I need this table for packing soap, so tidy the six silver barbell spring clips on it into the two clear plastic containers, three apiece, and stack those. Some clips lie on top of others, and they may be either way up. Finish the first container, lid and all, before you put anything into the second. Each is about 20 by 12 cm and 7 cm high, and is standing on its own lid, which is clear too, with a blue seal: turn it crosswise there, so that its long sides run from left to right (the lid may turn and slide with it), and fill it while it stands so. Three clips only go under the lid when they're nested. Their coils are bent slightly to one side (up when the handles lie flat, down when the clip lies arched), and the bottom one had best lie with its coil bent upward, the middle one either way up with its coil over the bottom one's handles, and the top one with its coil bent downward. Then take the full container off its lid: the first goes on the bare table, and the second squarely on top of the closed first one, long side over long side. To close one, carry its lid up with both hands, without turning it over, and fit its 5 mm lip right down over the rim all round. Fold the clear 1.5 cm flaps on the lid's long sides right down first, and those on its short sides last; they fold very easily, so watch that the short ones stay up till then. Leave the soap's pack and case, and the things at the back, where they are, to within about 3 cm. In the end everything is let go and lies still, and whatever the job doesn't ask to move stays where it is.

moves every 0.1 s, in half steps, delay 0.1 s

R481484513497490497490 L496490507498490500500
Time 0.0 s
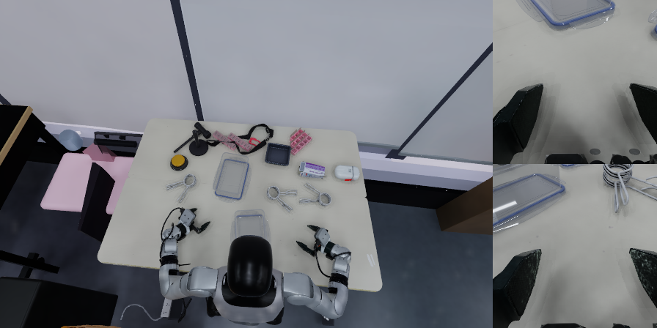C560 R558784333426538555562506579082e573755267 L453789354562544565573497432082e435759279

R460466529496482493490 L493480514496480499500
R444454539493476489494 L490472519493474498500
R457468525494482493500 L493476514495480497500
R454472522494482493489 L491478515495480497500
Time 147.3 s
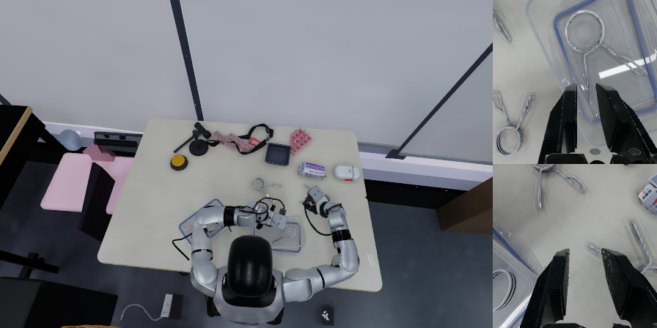C560 R561769364454572553576501565030e580733297 L527769339547588501464520409017e464728328

R430520526491500504500 L441472496479484483500
R434526523489500505500 L444470492479488481500
R432526524491502504500 L442468490478488479500
R434524525491502504500 L444468492480488478500
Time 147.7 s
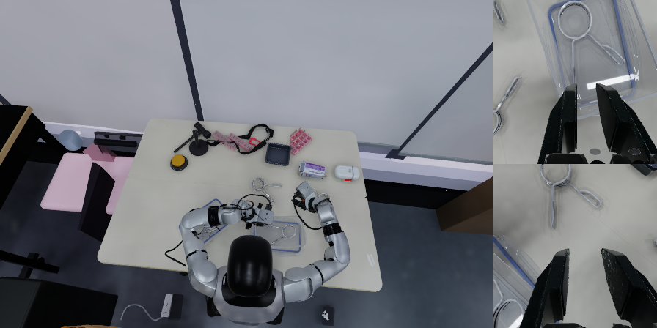C560 R547772369450571549575508565030e575736304 L515765338556583494476509403017e451730324

R432522526491500504500 L444466492481488476500
R433522527491500504500 L444466492483490473500
R439522526492500502500 L445466493485490475500
R461516516 L468470496493496481500
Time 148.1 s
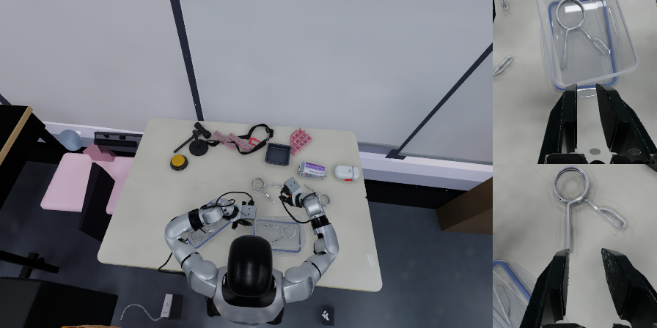C560 R536775373447571546575514565030e569739310 L505762337565575490484501401017e440731318

R469512514496500499500 L489478499497500488500
R469510514 L500488500
R462508514498498500500 L498494500
R470506512498500500500 L499496502
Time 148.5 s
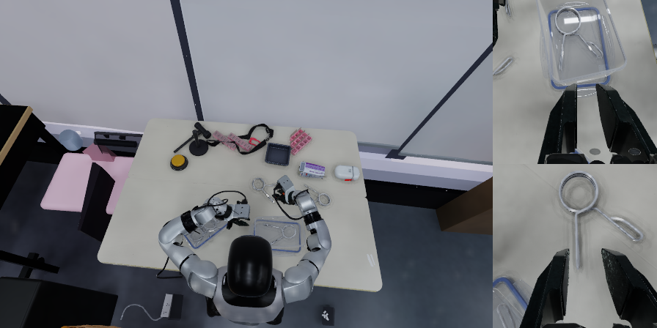C560 R531778376447572544575517564030e563740314 L503759336570571488484500401017e436731315

R474504511 L497498503
R476502510 L497498503
R478502510502498500500
R478500510
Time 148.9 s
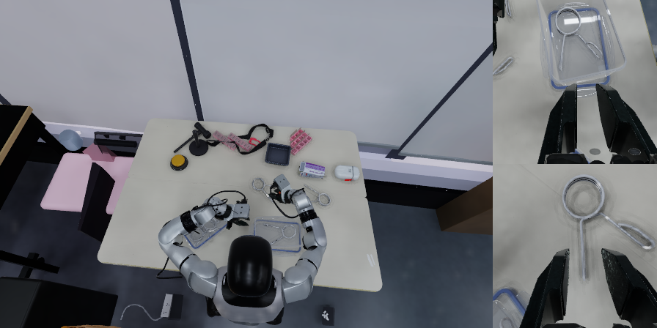C560 R527779377446572544576519562030e560740316 L503759336570570488485499401017e436731315

R478500510500496500500
R479498507
R484500504
R488498501
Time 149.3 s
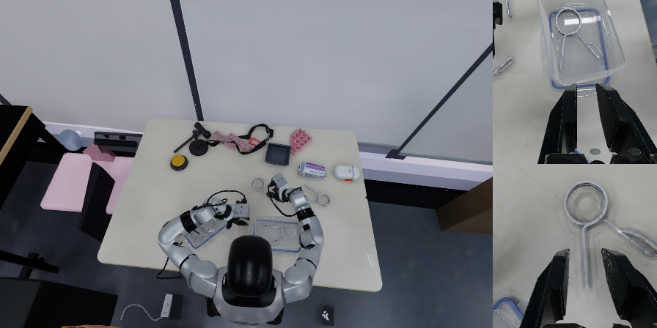C560 R525780378446572543576520562030e558740318 L503759336570570489485499401017e436731315

R488496501
R488496501
R488496501
R488494501
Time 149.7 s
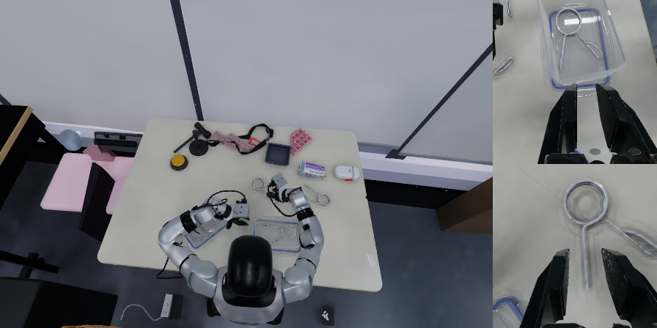C560 R525780378446572543576520562030e558740318 L503759336570570489485499401017e436731315

R492496500
R496498501
hold
hold
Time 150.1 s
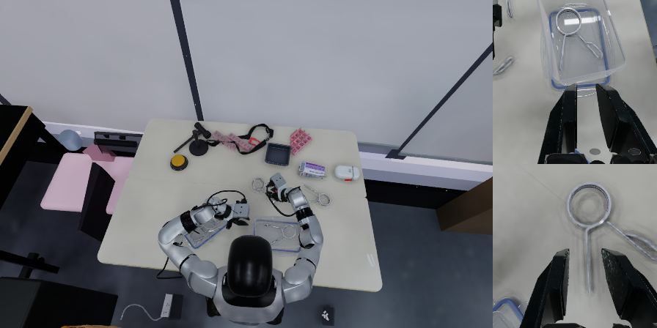C560 R524779379446572543575519563030e557740318 L502759336570570489485499401017e436731315

hold
hold
R493516506
R488528511502500501500
R487534514
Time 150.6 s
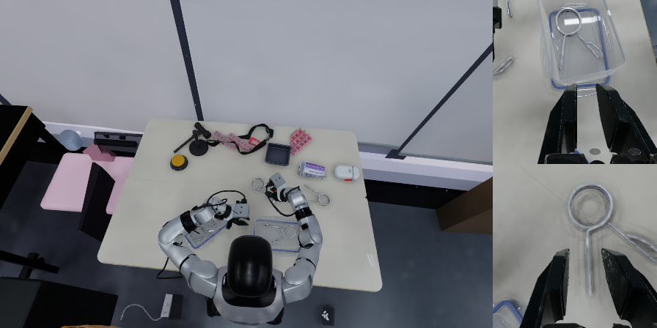C560 R523781379445572543575519564030e556740318 L502759336570570489485499401017e436731315

R497524511
R500524508
R500518508
R496518507
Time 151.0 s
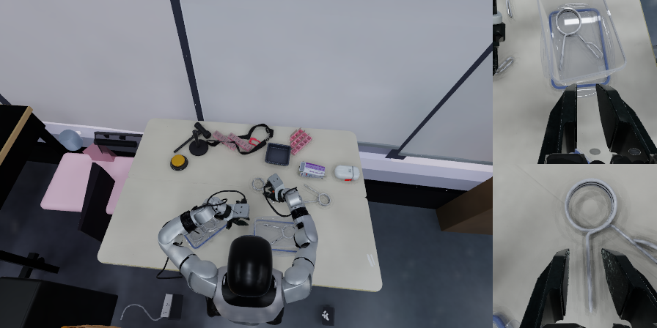C560 R521785381445571544575519564030e553741319 L502759336570570489485499401017e436731315

R499518504
R497516503
R499516504
R497516505
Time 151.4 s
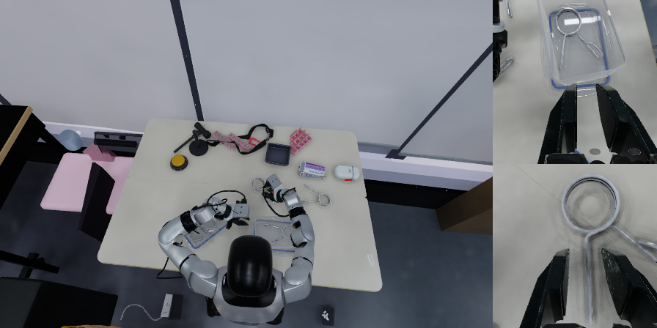C560 R520788382445571544575519564030e550741320 L502759336570570489485499401017e436731315

R500512502
R502506500
R502502500502500500470
R502502500500500500470
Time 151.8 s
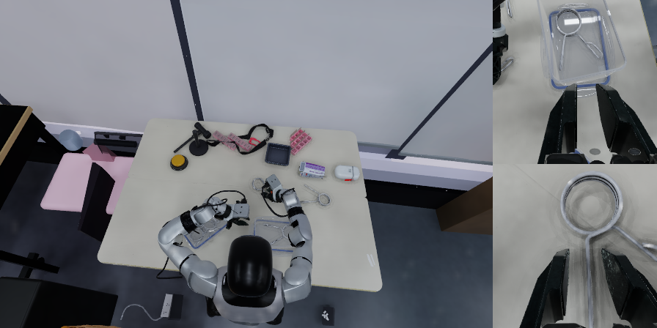C560 R520789382445571544575519564023e549741320 L502759336570570489485499401017e436731315

R504504499500502500483
R504504499
R504504499
R503504497
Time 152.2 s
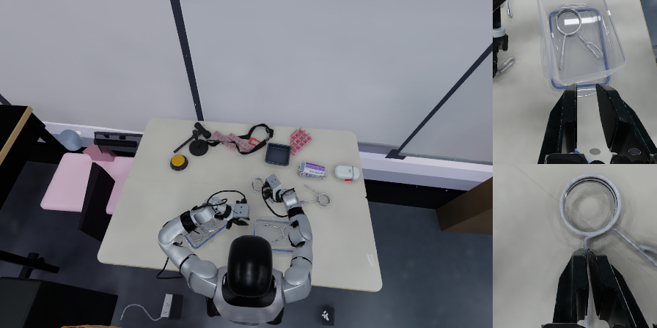C560 R520789382445571544575518564004e549742320 L502759336570570489485499401017e436731315

R503504497
R501504498
hold
hold
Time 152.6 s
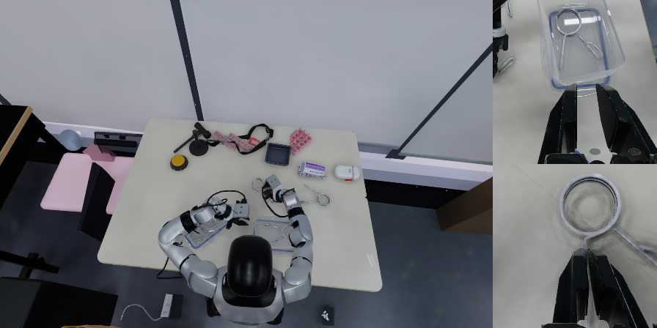C560 R520789382445571545575518564004e549742320 L502759336570570489485499401017e436731315

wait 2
R502476500
R502452500
R500428485498492499497
R490410476498484500497
R493402448495474495497
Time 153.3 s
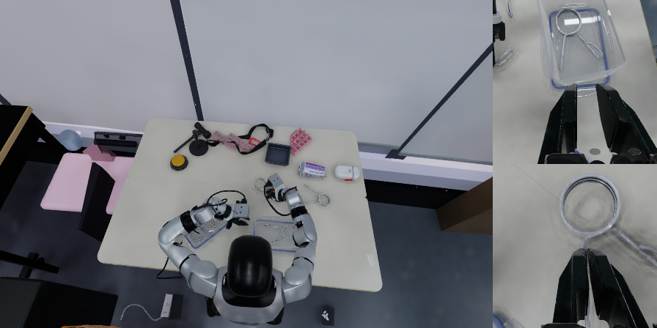C560 R523784380447574542576518563004e554739320 L502759336570570489485499401017e436731315

R493402423490466494497
R497420414490466492497
R495438415490468494497
R496452419492472494497
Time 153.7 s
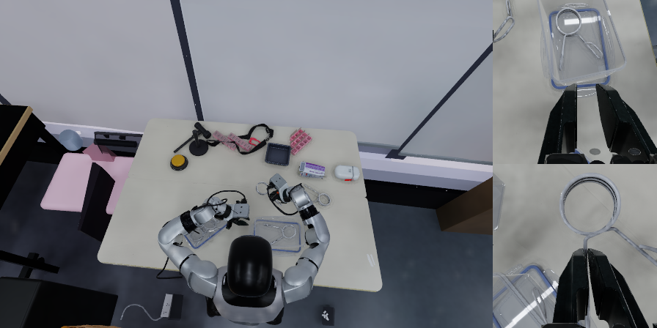C560 R525770368446579529567519572004e562733317 L502759336570570489485499401017e436731315

R500458419495472495497
R500464419495472495497
R502468419495474495497
R503478417494474493497
